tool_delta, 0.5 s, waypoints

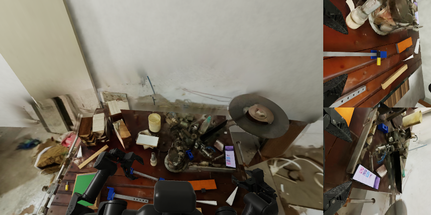R 508 1101 431, -25 60 76, 95 -1 32, 95. L -121 1149 442, 67 71 -22, -31 0 -95, 95. Camera 1226, 1 74 68, 100 -1 0

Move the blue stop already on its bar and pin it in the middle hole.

L493499527500500500455
